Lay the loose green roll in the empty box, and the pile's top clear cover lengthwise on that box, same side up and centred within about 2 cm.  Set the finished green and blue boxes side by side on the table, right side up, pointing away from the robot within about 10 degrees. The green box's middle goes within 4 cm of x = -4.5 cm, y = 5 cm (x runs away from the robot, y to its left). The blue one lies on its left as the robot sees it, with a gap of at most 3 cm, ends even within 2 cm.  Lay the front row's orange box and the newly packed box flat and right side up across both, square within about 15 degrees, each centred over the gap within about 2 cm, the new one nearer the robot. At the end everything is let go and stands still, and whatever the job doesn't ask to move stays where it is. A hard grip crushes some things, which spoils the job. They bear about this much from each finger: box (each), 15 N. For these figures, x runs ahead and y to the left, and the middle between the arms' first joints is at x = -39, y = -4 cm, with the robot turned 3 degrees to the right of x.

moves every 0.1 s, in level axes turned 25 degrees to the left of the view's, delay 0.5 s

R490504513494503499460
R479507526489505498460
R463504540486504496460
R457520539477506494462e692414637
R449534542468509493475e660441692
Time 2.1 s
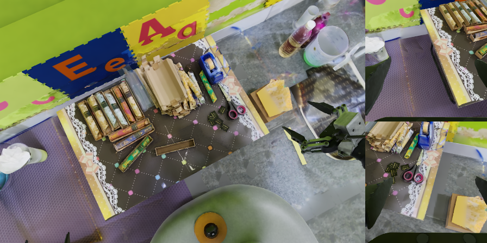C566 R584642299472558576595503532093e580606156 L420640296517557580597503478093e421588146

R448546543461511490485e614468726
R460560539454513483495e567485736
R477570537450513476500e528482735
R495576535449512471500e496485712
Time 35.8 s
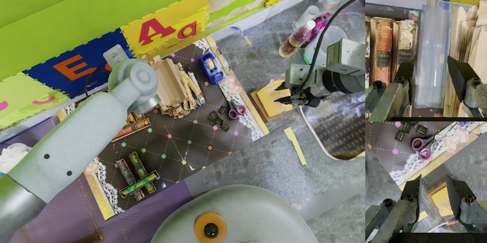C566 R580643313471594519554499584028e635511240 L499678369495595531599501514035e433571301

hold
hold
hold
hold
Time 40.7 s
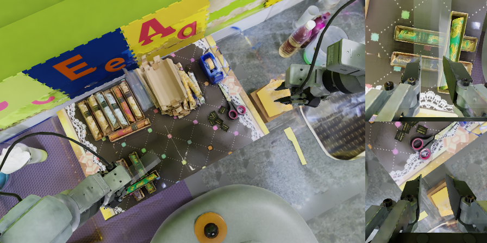C566 R580643313471594519554499584028e635511240 L469666306531595507520501402024e382542265

L500507501
L499504499
L500500500
hold
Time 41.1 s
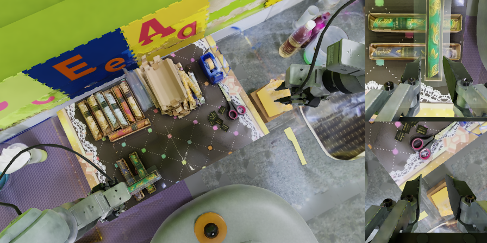C566 R580643313471594519554499584028e635511240 L465671299531595504509501400024e381540263

hold
L500500501500500500514
L500499501500500500507
L501489504
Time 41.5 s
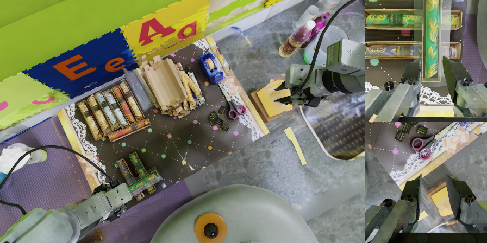C566 R580643313471594519554499584028e635511240 L465673299531595503509501400024e382541265

L502480507
L506483528500502500500e513486515
L510491546500504500500e523490530
L509497561502504501500
L508501560501503501500
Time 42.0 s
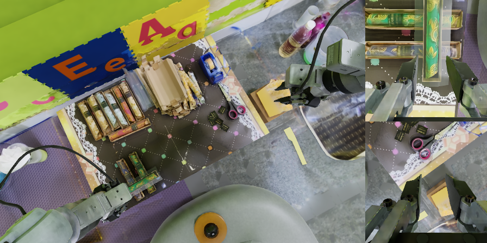C566 R580643313471594519554499584028e635511240 L465673299531595503509500400032e382540265

L508505558500503501500
L509506559501503500500
L506510550501503500500e522518523
L504514540e518522518
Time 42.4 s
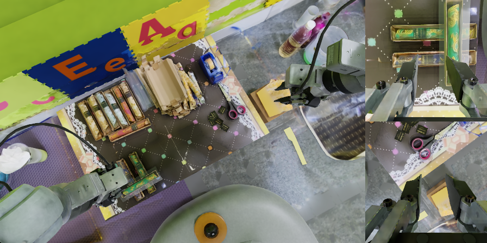C566 R580643313471594519554499584028e635511240 L469667314531595501504500400032e389536273

L502518524501501500500
L501518513
L499511504
L499504502
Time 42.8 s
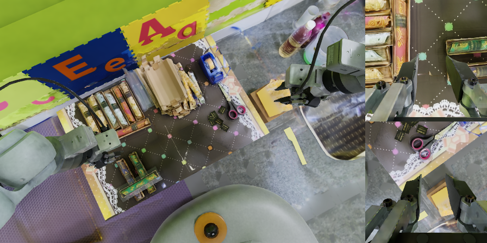C566 R580643313471594519554499584028e635511240 L473669332531595500499500400032e399538284

hold
hold
hold
hold
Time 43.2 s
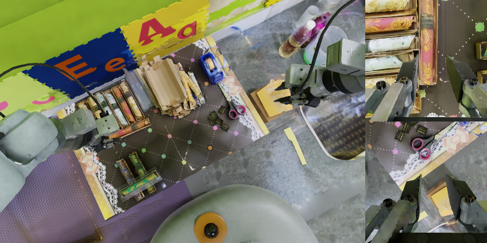C566 R580643313471594519554499584028e635511240 L474675340532595500497500400032e404544289

L500504500
L500508500
L500510499
L500509500
L500505500
hold
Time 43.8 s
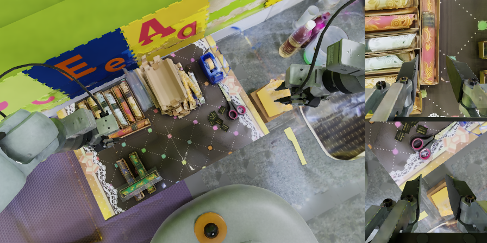C566 R580643313471594519554499584028e635511240 L473676341531595500497501400032e404545289

hold
hold
L500505500500500501495
L500511500500500501495
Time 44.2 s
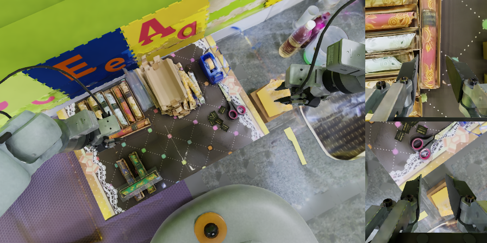C566 R580643313471594519554499584028e635511240 L473679341531595500497501400032e405547290

L500509499499500500495
L498503499499500500495
L499500500500500500495
L500500500500500500495
L500500499500500500495
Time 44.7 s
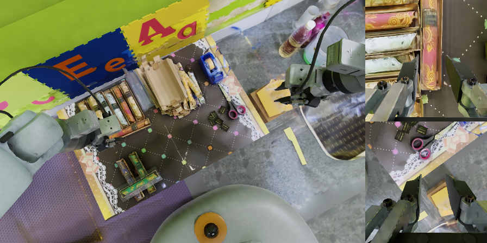C566 R580643313471594519554499584028e635511240 L474680341531595500497501400030e405548290

L500500499500500500495
L500494499500500500495
L500489500500500500495
L499479501500499500508
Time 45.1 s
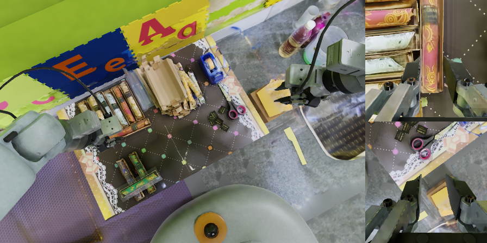C566 R580643313471594519554499584028e635511240 L474682341531595499497500400024e406549291

L499473500
L501481500
L502493500e496501497
Le497504498
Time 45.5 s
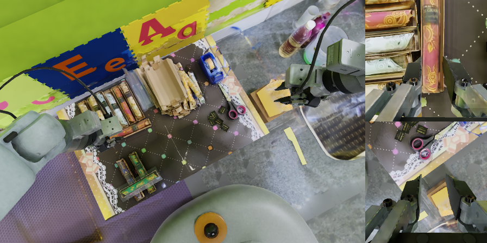C566 R580643313471594519554499584028e635511240 L474680341531595499497500400022e406548291

hold
hold
hold
L495496487500498500500
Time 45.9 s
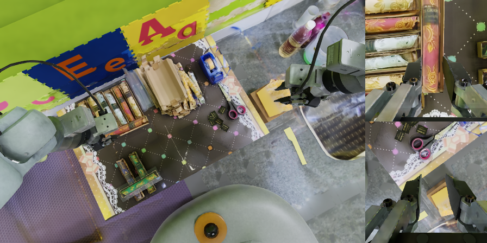C566 R580643313471594519554499584028e635511240 L473673341531595500497501400022e404543289

L491492474500497500500
L487494456500495500500
L486497446500494500500
L487501443498495499500
L490502450499496499500e471506466
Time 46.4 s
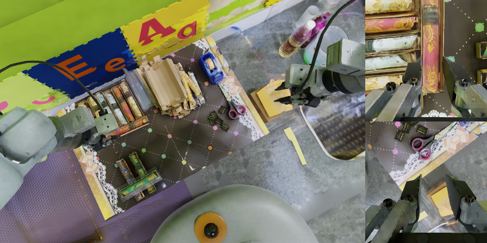C566 R580643313471594519554499584028e635511240 L473673340531595500498501400022e402544287

L492507466e481508477
L497511475
L499512488
L500512495
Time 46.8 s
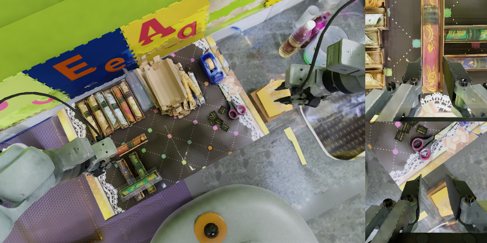C566 R580643313471594519554499584028e635511240 L466671324530595503507501400022e391542277

L500507499
L500503501
hold
hold
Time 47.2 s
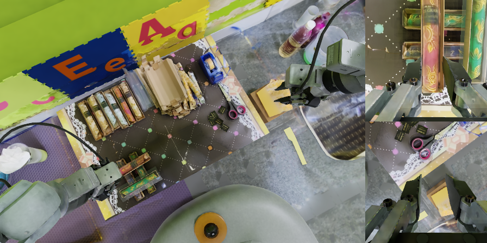C566 R580643313471594519554499584028e635511240 L463674312531595504510501400022e384544269

hold
hold
hold
hold
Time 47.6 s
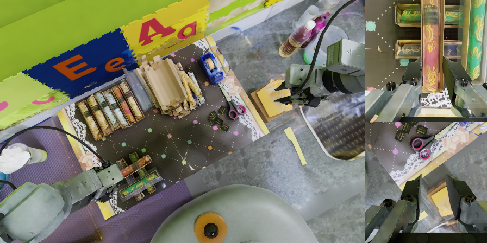C566 R580643313471594519554499584028e635511240 L463677311531595503510500400022e384545269

L500499500500500500514
L500499500500500500514
L500485500500498500511
L499470500500497499500
L492454501502490497500
L484446501502483495500
L468454500502481494500
L456465501503481495500
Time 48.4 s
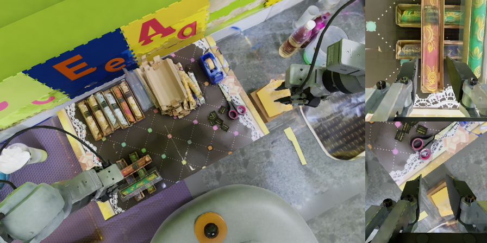C566 R580643313471594519554499584028e635511240 L463676311530595503510500401033e383545267

L455480500502484496500
L466486500502488496500
L481493500501493498500
L494498500
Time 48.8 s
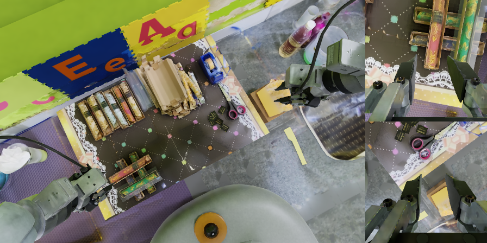C566 R580643313471594519554499584028e635511240 L456656312534593512530502405035e374542248

hold
hold
hold
hold
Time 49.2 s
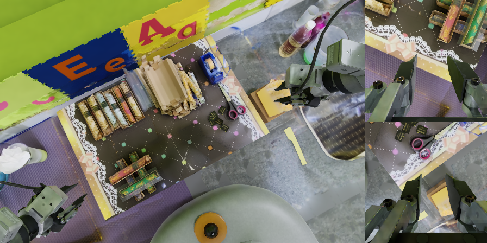C566 R580643313471594519554499584028e635511240 L441651312535591521546502411035e368547228

hold
hold
hold
hold
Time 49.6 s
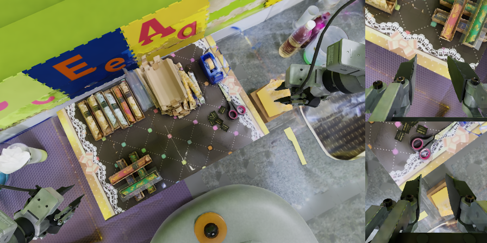C566 R580643313471594519554499584028e635511240 L440651312535591521547502412035e368547226

hold
hold
hold
hold
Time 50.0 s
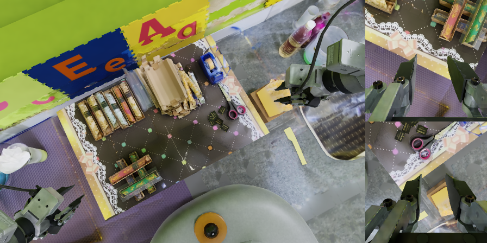C566 R580643313471594519554499584028e635511240 L441651312535591521547502412035e368547226

done
